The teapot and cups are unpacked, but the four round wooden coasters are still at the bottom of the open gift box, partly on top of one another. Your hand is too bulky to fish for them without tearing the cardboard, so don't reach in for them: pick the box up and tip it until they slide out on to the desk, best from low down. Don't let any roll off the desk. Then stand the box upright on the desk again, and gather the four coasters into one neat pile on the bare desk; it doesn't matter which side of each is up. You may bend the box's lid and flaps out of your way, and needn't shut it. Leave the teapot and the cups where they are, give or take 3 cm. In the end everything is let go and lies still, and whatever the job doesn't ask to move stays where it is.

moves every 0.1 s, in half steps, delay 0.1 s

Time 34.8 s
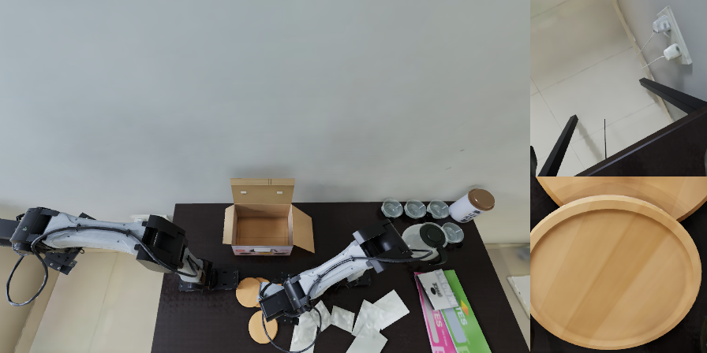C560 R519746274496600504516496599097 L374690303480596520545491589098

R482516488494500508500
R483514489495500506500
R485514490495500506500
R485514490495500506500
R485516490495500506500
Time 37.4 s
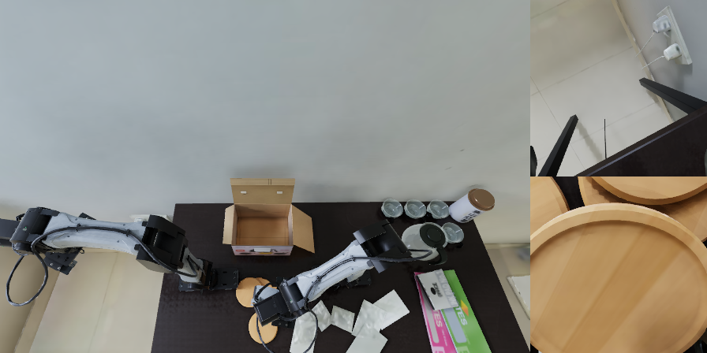C560 R513740269493600501514500599091 L374690303480596520545491589098

R468486437502488488500
R476498443499490489500
R477500449497490490500
R479504455496492492500
R483502464496492492500
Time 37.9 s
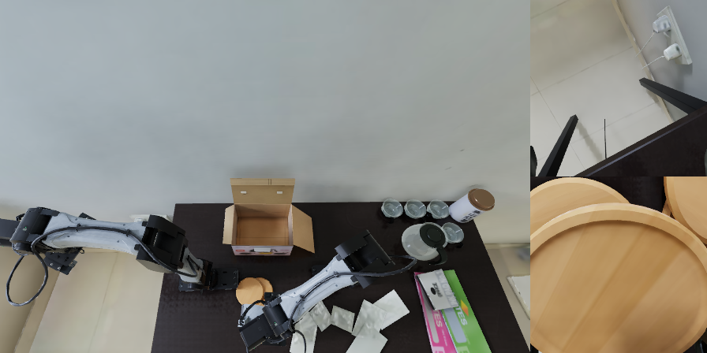C560 R506739259498600502506498600091 L374690303480596520545491589098

R490506474497494495500
R496508482495494496500
R498508486497496498500
R498510486496496499500
R498516486496496499500
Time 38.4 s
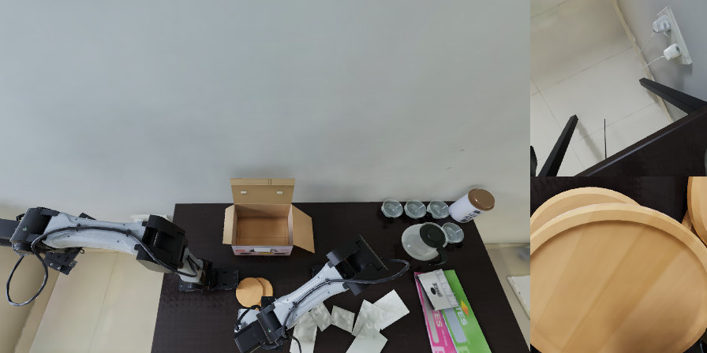C560 R505741257500600503505497600091 L374690303480596520545491589098

R496518486496496499500
R496522486494496501500
R494520485494496501500
R494516485493496502500
R492512484493496502500
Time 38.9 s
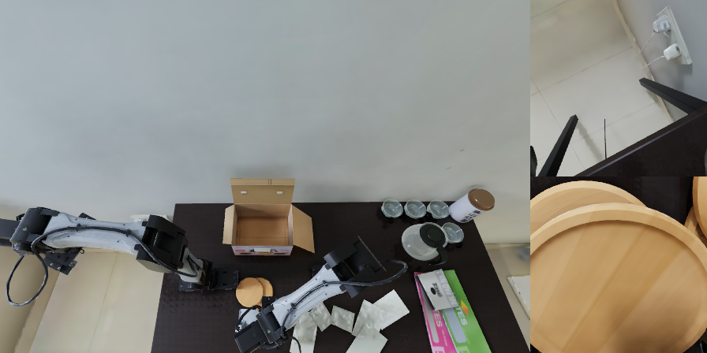C560 R505743257502600503505497600091 L374690303480596520545491589098

R492508484493496502500
R492508484496496502500
R494506485496496502500
R494506485496496502500
R491506485493496502500
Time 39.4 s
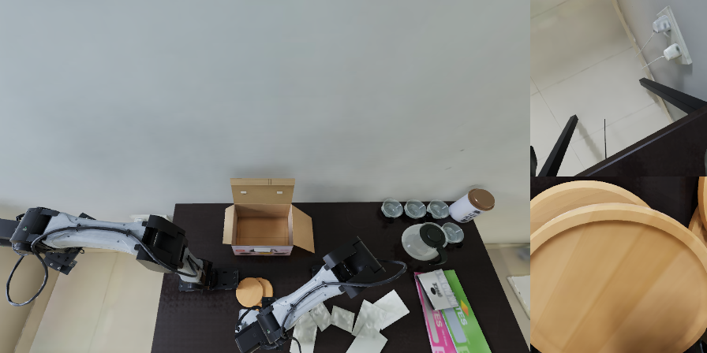C560 R505744257502600503504497600091 L374690303480596520545491589098

R492506484493496502500
R491506485493496502500
R493506487493496502500
R493506487496496502500
R493506487496496502500
R493504487496496502500
R493504487494496501500
R494504485494496501500
R494504485494496501500
R493504487494496501500
R493504487494496501500
R493504487494496501500
R493504487496496502500
R493504487496496502500
R492504488495496503500
R492502488495496503500
R492502488495496503500
R493502489496496502500
R494502488
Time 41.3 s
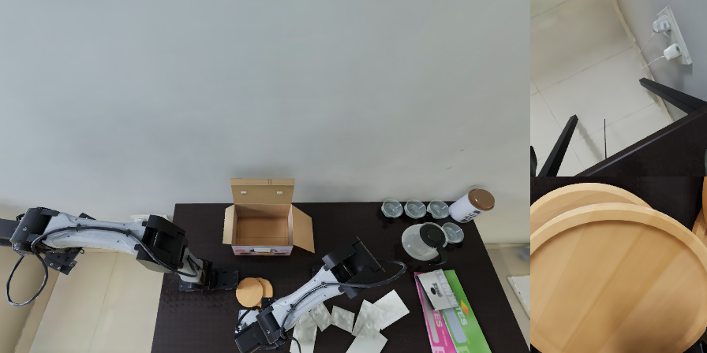C560 R505744256502600503504497600091 L374690303480596520545491589098

R489510479
R484518469
R484522469496496502500
R480518474493498505500
R477508477491500508500
R478506480491500508500
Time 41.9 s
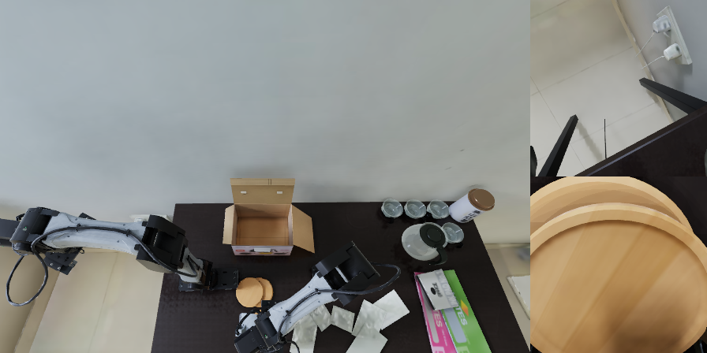C560 R506748255504600503502496600091 L374690303480596520545491589098

R485506483493500505514
R488506486496500505508
R490506490498500503506
R492504488
R493504489
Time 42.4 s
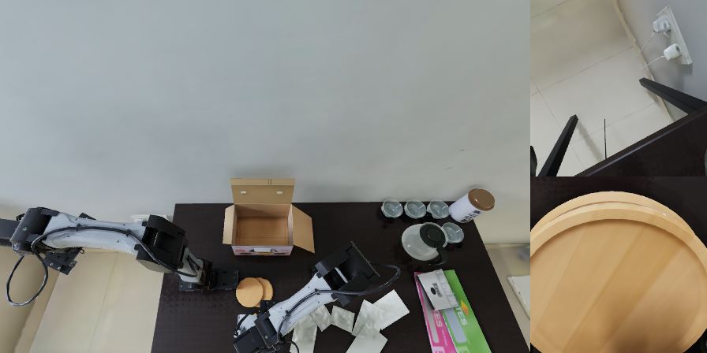C560 R504748254502600502502498600097 L374690303480596520545491589098

R492504488
R497494488
R502486488
R504468488
R507450491
R497428500495504509500
R483408509496508518500
R464410530499512527500
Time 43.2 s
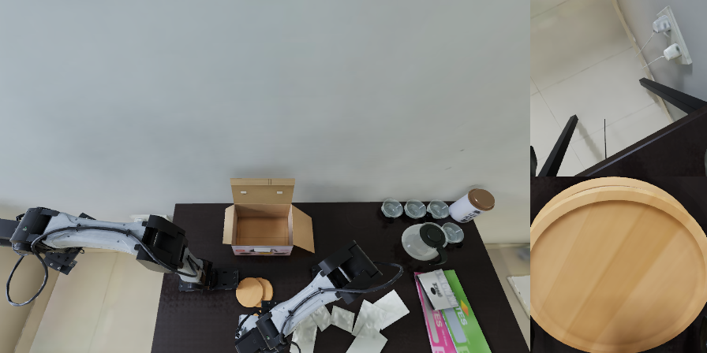C560 R505744253502600502502498600097 L374690303480596520545491589098

R451422553502516532500
R446440565507518533500
R442454574508518535500
R439466577508516535500
R431472578509514537500
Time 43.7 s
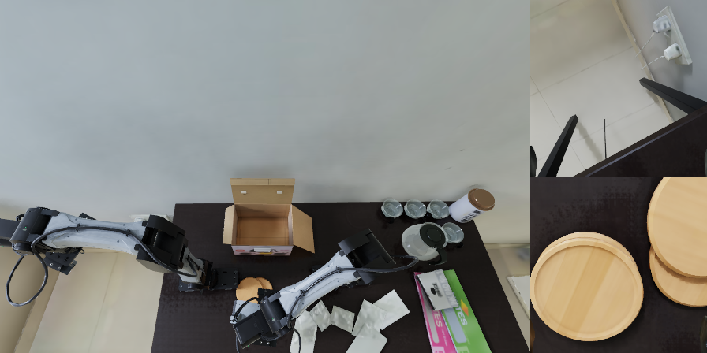C560 R499734262487599503512499599097 L374690303480596520545491589098

R438474556507508533500
R434474548506506538500
R434478545506506541500
R433478552505510542500
R436474542505508539500
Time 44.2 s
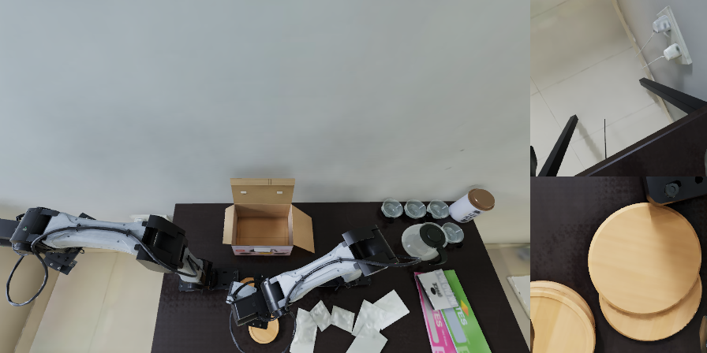C560 R492734273476597508521497598097 L374690303480596520545491589098

R440474531505508542500
R445478525506510548500
R454476520505508542500
R456478514504508534500
R454476507500506528500
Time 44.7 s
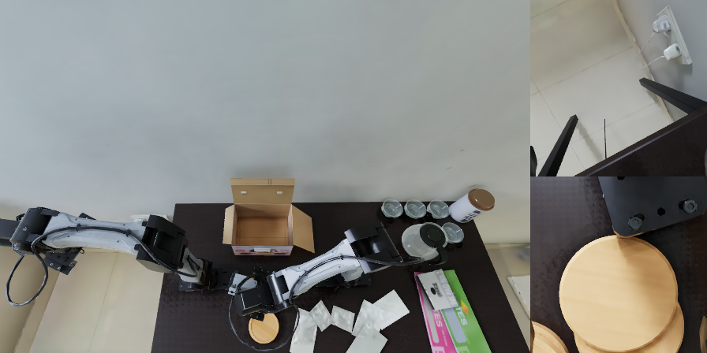C560 R489736278464592512525497597097 L374690303480596520545491589098

R462478506500504526500
R469488506499504520500
R472492506501504518500
R469488506501504518500
R472490506502504517500
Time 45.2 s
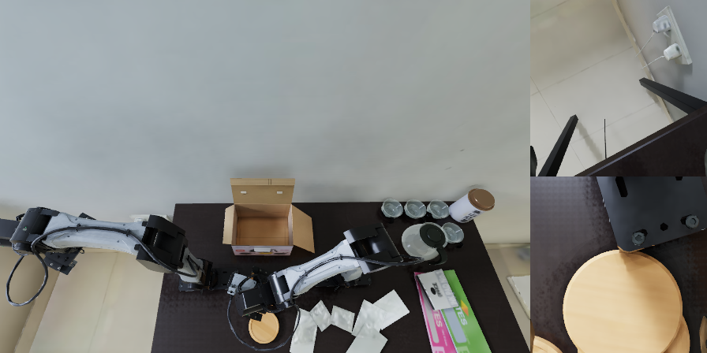C560 R487737278459591512526498597097 L374690303480596520545491589098

R474492507502504514500
R475494509502504514500
R477496507502504514500
R478496508503504512500
R477492507503504512500
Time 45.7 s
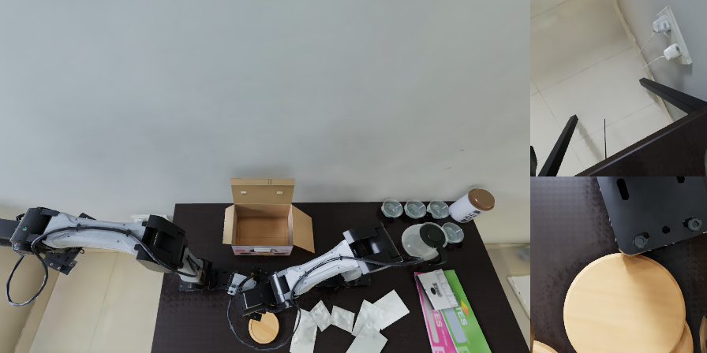C560 R487738278458590512526499597097 L374690303480596520545491589098

R477490507503504512500
R477492507501504511500
R477492507501504511500
R477492507501504511500
R477490507501504511500
R477490507501504511500
R479492507503504510500
R482492506503504510500
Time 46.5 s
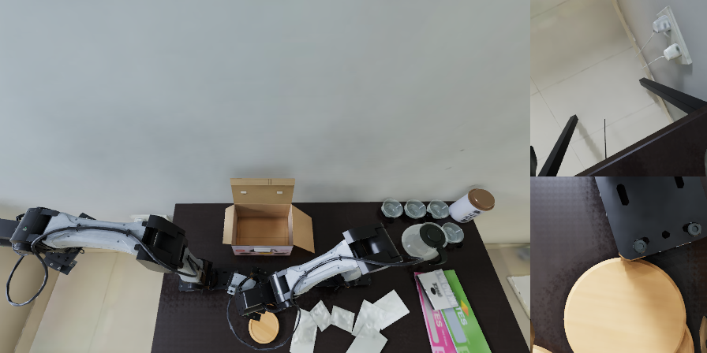C560 R486738278457589512526500597097 L374690303480596520545491589098

R483492505501504508500
R483492505501502508500
R485492506501502508500
R485492506501502508500
R486492504501502508500
R486494504501502508500
R486494504502502507500
R486492504502502507500
R486492504502502507500
R486492504502502507500
R486492504502502507500
R486492504502502507500
R486492504501502506500
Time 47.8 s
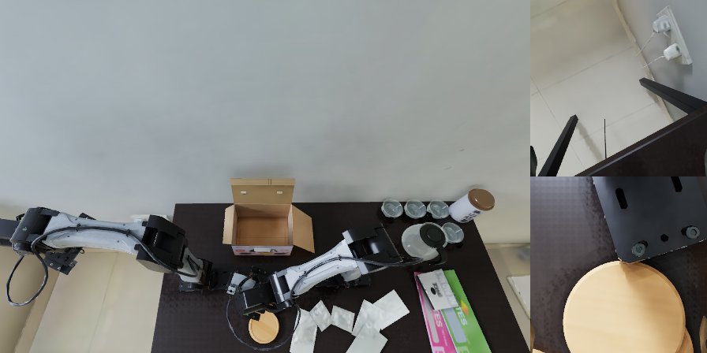C560 R485738278456589513527499596097 L374690303480596520545491589098

R488494503501502506500
R490496503
R493496502
R494496501
R494496501
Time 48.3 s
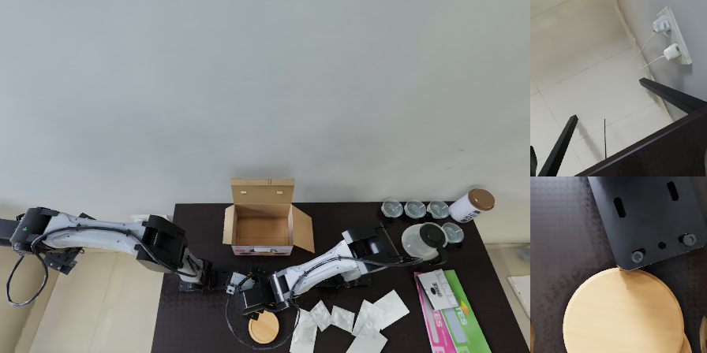C560 R484737279454588514527499596097 L374690303480596520545491589098

R494496501
R489508507
R484518513
R484530513
R490538510
R494536501
R494532498
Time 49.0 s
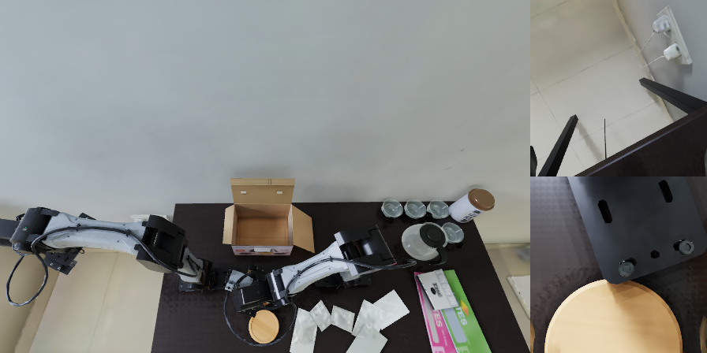C560 R483742281455588515529498596097 L374690303480596520545491589098

R494524495498496503500
R494522495
R494518495
R495516496
R498516496
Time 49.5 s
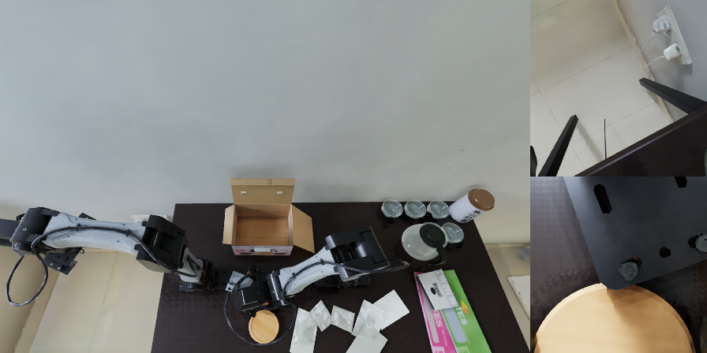C560 R482747281454588515529499596097 L374690303480596520545491589098

R501516496
R502518497
R502516497
R505516497
R507520498
